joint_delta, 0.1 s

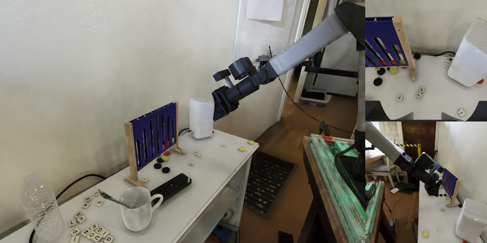R joints -22 105 62 3 -6 -4, 438 -162 197, 75 -19 -64, -25 -97 -1, 44. Camera 318 567 504, 32 -85 -41, -94 -35 0

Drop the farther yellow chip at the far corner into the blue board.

R455532542426467440499
